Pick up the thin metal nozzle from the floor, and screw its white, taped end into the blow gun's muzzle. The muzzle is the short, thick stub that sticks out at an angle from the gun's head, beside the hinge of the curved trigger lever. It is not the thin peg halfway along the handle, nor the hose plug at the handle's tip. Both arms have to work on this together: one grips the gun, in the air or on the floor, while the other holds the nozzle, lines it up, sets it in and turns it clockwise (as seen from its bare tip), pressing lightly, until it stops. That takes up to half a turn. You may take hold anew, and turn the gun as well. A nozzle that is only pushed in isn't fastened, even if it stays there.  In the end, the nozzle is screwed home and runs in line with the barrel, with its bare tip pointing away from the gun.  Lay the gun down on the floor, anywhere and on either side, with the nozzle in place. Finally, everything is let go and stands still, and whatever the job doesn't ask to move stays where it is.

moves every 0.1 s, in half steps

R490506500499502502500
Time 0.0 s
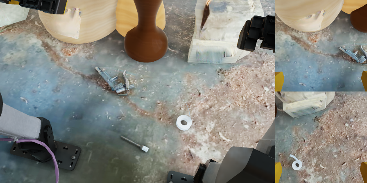C560 R567605338510589545597502475093 L435605373513588545596499474093

R478514503495506503500
R452532505489514507500
R424546508484522512500
R399562509480532511493
R389568508480544509493
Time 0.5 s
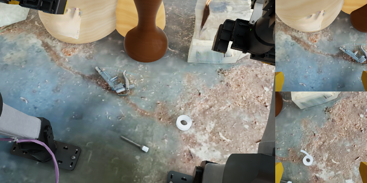C560 R552613340506593536596504472088 L435605373513588545596499474093

R383578509482552504492
R386582513483560498500
R389584518489562490494
R390582522494564485500
R390582520504562481494
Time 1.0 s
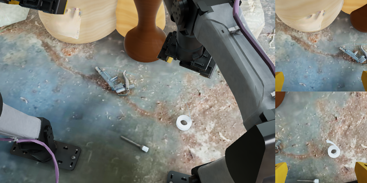C560 R523630343514597521588497452078 L435605373513588545596499474093

R392580520511560479500
R392578520521554476494
R392578520529550475500
R392574523535546475494
R394568529542544478500
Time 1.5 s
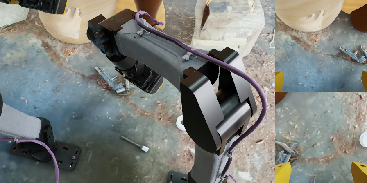C560 R500648345531593522576490435070 L435605373513588545596499474093

R403560531541542484500
R412558529538540487500
R435552522528538489500
R452546515520534491500
R477530506512528491500
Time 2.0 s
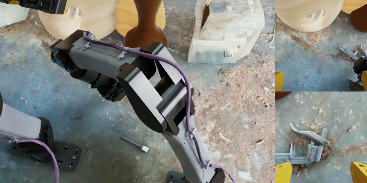C560 R478664351540586530559500419068 L435605373513588545596499474093

R492516500506520490500
R505502495503512487500
R514496489498506484500
R519496483496504482500
R523496482496502482500
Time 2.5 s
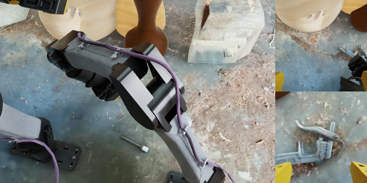C560 R475665353540586530553505415068 L435605373513588545596499474093

R523496482496500482500
R523496482495500481500
R521496483494500483500
R520496487494500485500
R516494490496500491500
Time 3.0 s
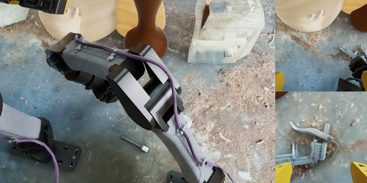C560 R477666351545585529553501415068 L435605373513588545596499474093

R511494495499500494500
R505496497
hold
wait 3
R502514501500504500500
R507526504500508502500
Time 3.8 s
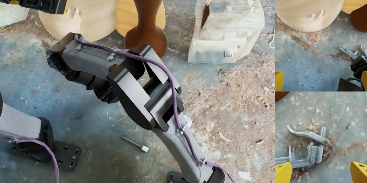C560 R478665351547583528552499415068 L435605373513588545596499474093

R512536507498510500500
R519546510498510500500
R521552511498510500500
R522550513499512502500
R518544516501512504500
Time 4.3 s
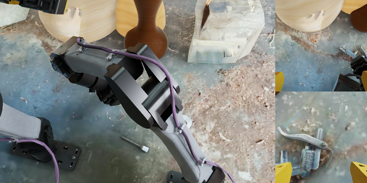C560 R481669351550583526549498413068 L435605373513588545596499474093

R516542515501512504500
R515540513501510504489
R513540511501508504489
R513538511499508504489
R513536511499508504495
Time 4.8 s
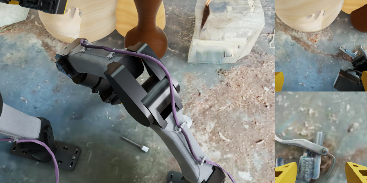C560 R482673352550583525547499412054 L435605373513588545596499474093

R511530510499508504500
R510528508499506504500
R510528506499506502500
R510528506499506502500
R510528506499506502500
R510528506499506502500
R508526506499506502500
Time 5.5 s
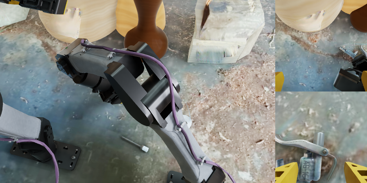C560 R482673352550583525546499411053 L435605373513588545596499474093

R508526506
R508526506
R508526506
R508526506
R508526506
R508526506
R505510505499502502507
R500496502499500502507
R502496508499502502506
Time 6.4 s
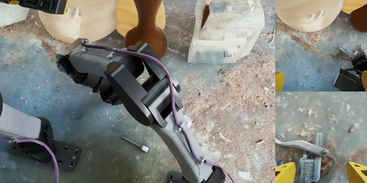C560 R483673352550583525545499411059 L435605373513588545596499474093

R503496512
R502502510
R501506506
R499510504
R499516504499500502500
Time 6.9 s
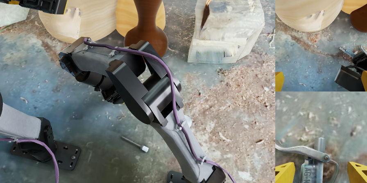C560 R484673353550583524544500410061 L435605373513588545596499474093

R500518502
R502520501
R502516500
R498510500
R498506500
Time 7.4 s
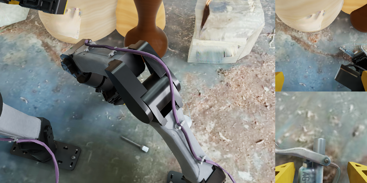C560 R484676354551583524543500410061 L435605373513588545596499474093

R498506500
R498506500
R498506500
R498506500
R498506500
R498506500
R498506500
R498504500
R498506500
R498506500
R498506500499500502494
R498508500499500502494
R500508500496500501472
R501506496496500501475
R501504496496500499483
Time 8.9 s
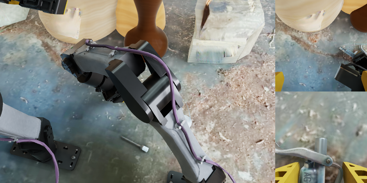C560 R484676354549583525543501410048 L435605373513588545596499474093

R501504496496500499483
R501504496496500499483
R501504496
R501504496
R501496496
R503490495
R507468494
R509448494
R516428490494492501490
R521408485493484504490
R532398478489468507490 L505504495498506500500
R539388474489454513490 L508510490498512500500
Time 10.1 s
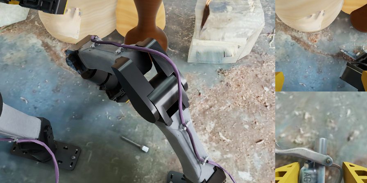C560 R487673351546587519551492414048 L435605373513588545596499473093

R541390480492440518490 L519524475496528499493
R531398493498430525490 L530536462494542499493
R524412498506422525490 L545540446495562497489
R519420502510416524490 L555540438497574495493
R515422503518414523490 L560544430498582492489
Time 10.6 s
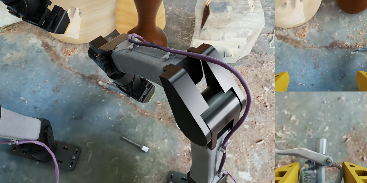C560 R498664344527594523582490443048 L439615366524591533586496449079

R512420509525414521490 L565548427498586490492
R509420510533414517490 L570550424499590486488
R507420513540414513490 L570548422502590483492
R508420515545414508490 L569550420503590479488
R506418517550416505490 L569548420505588476492
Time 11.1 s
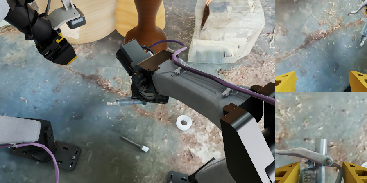C560 R505660340508593535599497486048 L449626354540591513555488417062

R507416519556420501490 L572548421506588472488
R505414519559422498490 L572548423509586469492
R505414521564426493490 L572548423510584465488
R505412521568428490490 L572548423511582460491
R503410522572430485490 L572548423512580456487
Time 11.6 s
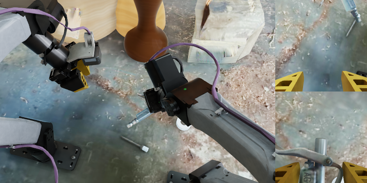C560 R513656336491584553592487536048 L462641338554583485499483402041

R505408521574434482490 L574550421511578452491
R504404524577436478490 L572552423511572450488
R506402523578440475490 L573554425509566451492
R505402521581444470490 L568560432506554455492
R507400519583446468490 L566566439505542460500
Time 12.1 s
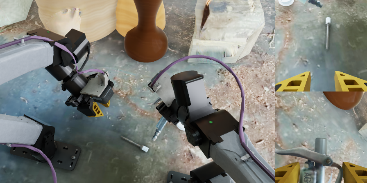C560 R519653335482569570568457560048 L473656322559571462455490411025

R506398517584450466490 L557564454505524468500
R508394517584452464490 L549560466504512474500
R498394519582458464490 L541540482502504481500
R490394519578462465490 L533524490499498486500
R476398522570470473490 L526506496497498488500
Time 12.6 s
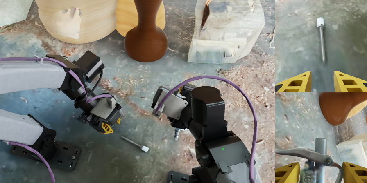C560 R522650334477553582535427558048 L479668316562568460446499416024

R471398525562478483490 L517498494494498491500
R470400528552486496490 L510494491492498494500
R472400527548494505490 L505494486491500496500
R481408525541500509490 L502494483489500496500
R489412521538502512490 L502494481489502496500
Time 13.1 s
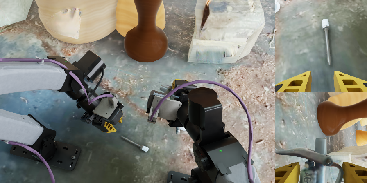C560 R518647336472547584523419553048 L481668317564566461447500415024

R494414520536504514490 L500496484491502496500
R494414518536504514490 L499496488493500497500
R494414518536504514490 L498498492
R494416518534504514490
R493424516532504513490
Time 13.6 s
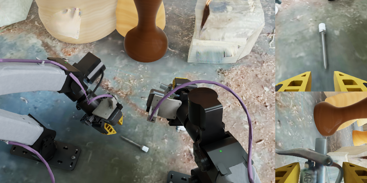C560 R518645336473544586523416550048 L481668315565564459447498415024

R495432514528504512490
R495446512521502511490
R498462509512502509490
R497476507508502506490
R499484504
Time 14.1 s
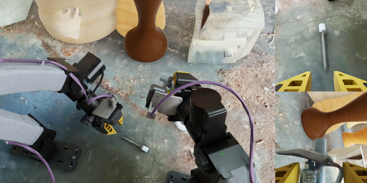C560 R518638338472534590527413541048 L481667315565564458447498415024

R500488502
R498492500
R498494500
R498496500
hold
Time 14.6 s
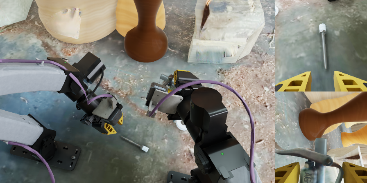C560 R518637338472532590528413540048 L481667315565564459447499415024

hold
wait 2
L510506491500498502500
L521512483500494502500
L530516480502490500500
L539518493506484499500
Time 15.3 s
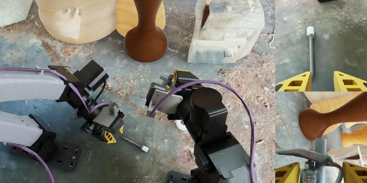C560 R518637338472532590528413540048 L481670308562564455447492416024

L547516507509484496500
L551516515511486493500
L549514523513488493500
L544518522513490493500
L537518524513492493500
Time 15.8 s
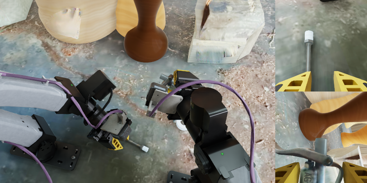C560 R518637338472532590528413540048 L486673306563565457450491414024

L532518523513492493500
L528516524512494491500
L522520524511494493500
L513522522510494498500
L509526519510494500500
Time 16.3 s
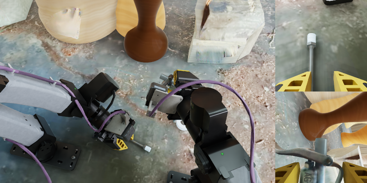C560 R518637338472532590528413540048 L489675306566561457450494414023

L505524519511494502500
L502526518510494506500
L498526517510492508500
L498526517510492508500
L496526517510492508500
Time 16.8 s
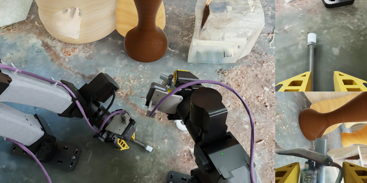C560 R518637338472532590528413540048 L490674306568560457449496414023

L496526517509492510500
L496526517509492510500
L496526517509492510500
L496526517509494510500
L495526515509494510500
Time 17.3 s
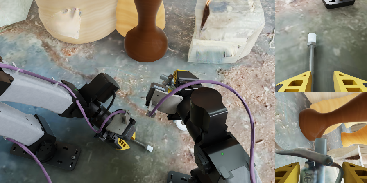C560 R518637338472532590528413540048 L490674306568559457449496414023

L493524516509492510500
L493524516509492512500
L491524514509492512500
L496508507504496507500
L500492500500500500500
L505484503502500501505
L508478508505498503505
L516482517508494508505
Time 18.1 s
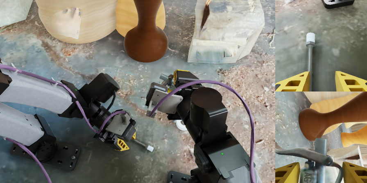C560 R518637338472532590528413540048 L490674306567560457449496414028

L527484527511492510500
L527490527510494506500
L522498524509494502500
L518502516506498499500
L516508517506498499500
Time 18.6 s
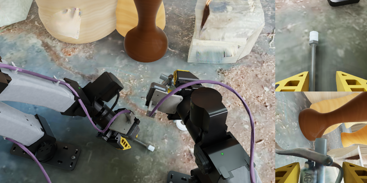C560 R518637338472532590528413540048 L492674307565564459451495413029

L514512515506498499500
L511518514506496501500
L508522515507496503500
L503524514507496504500
L501520512507496503500
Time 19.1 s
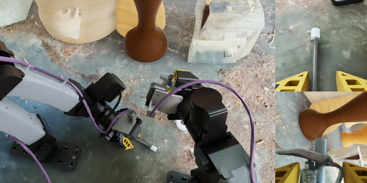C560 R518637338472532590528413540048 L494676308566563459451496413029

L500512508507498503500
L498512509505498503500
L497512507505496505500
L497512507505498503500
L497512507505498505500
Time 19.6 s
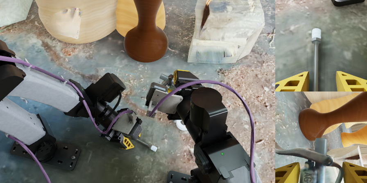C560 R518637338472532590528413540048 L494676308567562460451497413029

L497512507503498505500
L496512507503498505500
L496512507503498505500
L495512505503496505500
L495512505503496505500
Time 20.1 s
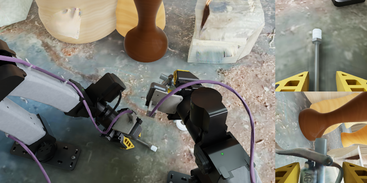C560 R518637338472532590528413540048 L494676308567562460451497413029

L495512505503498505500
L495512505503498505500
L504504507503498505500
L514498509503500505500
L514502509503500505495
L515506511503500505495
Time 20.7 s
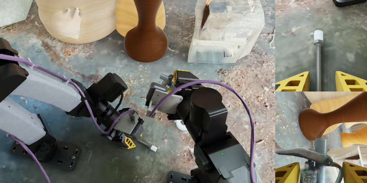C560 R517637338472532590528413540048 L495676309567562460450498413028

L510508508501498504494
L506510507
L503510505501498504476
L501510504501498506478
L499510502502498508493
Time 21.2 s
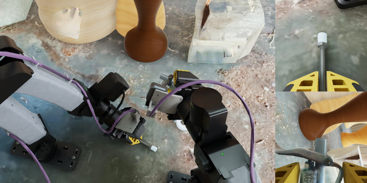C560 R517637338472532590528413540048 L497676309568562460450499413005

L497510503502498508500
L497510503502498508500
L497510503502498508500
L497510503502498508496
L497510503502498508496
L497498505502498508496
L497486505502498508495
L494464510502498508495
L493444512501498506495
L490420529501498504495
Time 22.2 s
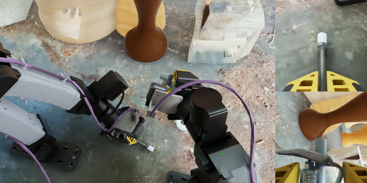C560 R517637338472532590528413540048 L494674309564566461452495413005

L494398545502500500495
L483386574504498501495
L468384582503500505495
L451386590500502508495
L441388590496504511495
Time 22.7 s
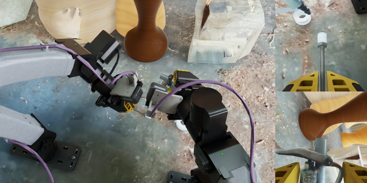C560 R517637338472532590528413540048 L491655330564571470460497408005

L434396587495504514495
L433398584493504514495
L443404571495504512495
L453410562495504512495
L473430533494506508495
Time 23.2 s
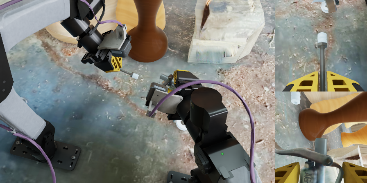C560 R517637338472532590528413540048 L482641350558577473465494406005

L489444515493504506495
L501462494494504501495
L510472489
R492502502498498499490 L510474489
R485504506 L511474493
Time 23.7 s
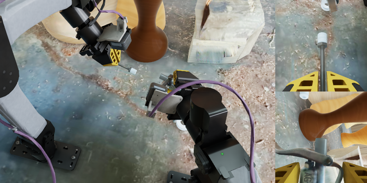C560 R517637338471532590527413540048 L481637352554579471464490407005

R468502512497498497490 L509474494
R459504520497500495490 L507474496499500494495
R455496527499502496490 L507474496499502494495
R460484532504506501490 L507474496499502494495
R474476529510510506490 L507476496499502494495
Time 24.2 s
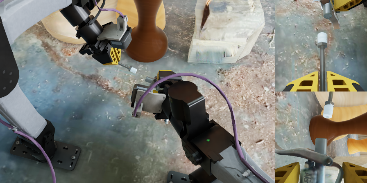C560 R507641340469541586517414548048 L481636352554579471464490407005

R485472524510510508490 L507484496499500494495
R498474517511510510490 L505490495
R501476514509510510490 L505492497
R500482510506508509490 L503494497
R500488508504506507490 L504494499
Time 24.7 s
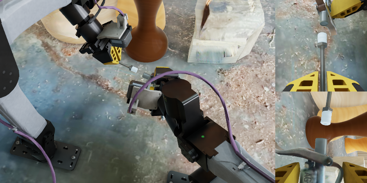C560 R506639342471539588519413545048 L481635352555578470464490407005

R500488508504506507490 L502496500
R502488508504506507490
R499490506502504508490
R499492504501502506490
R499494502
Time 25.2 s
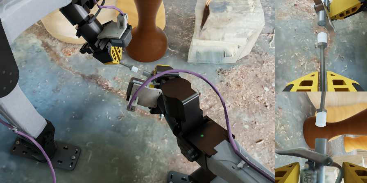C560 R506638343472537589523413543048 L482634352556577470464490407005

hold
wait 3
L502498500
L504498499501500498495
L508500498499500496495
L510502498
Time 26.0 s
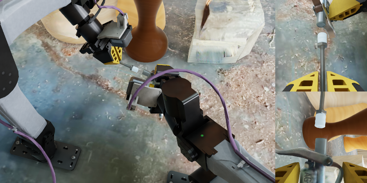C560 R506638343472536589523413543048 L482634351556577470464490407005

L514504497499500494495
L516504498498500492495
L516506498499500494495
L515508501
L511510502
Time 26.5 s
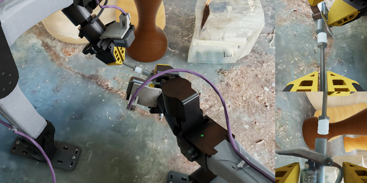C560 R506638343472536589523413543048 L484633350558575469463490408005

L509510502
L505510503
L505510503
L503510503
L503510503
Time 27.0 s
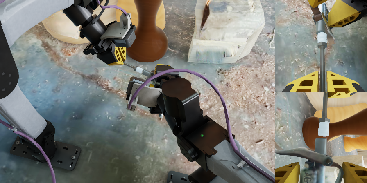C560 R506638343472536589523413543048 L485633350558575469463490408005

L503510503
L502508501
L502504501
hold
hold
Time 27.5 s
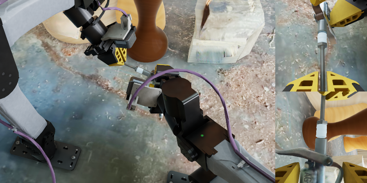C560 R506638343472536589523413543048 L485634351559575469463491407005

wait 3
L504502499500502498495
L506502499
L506502499
L506504499
L506504499
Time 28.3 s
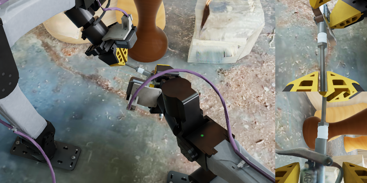C560 R506638343472537589523413543048 L486634350559574469463491408005

L508504498
L510502498
L511502495
L509504496
L506502499
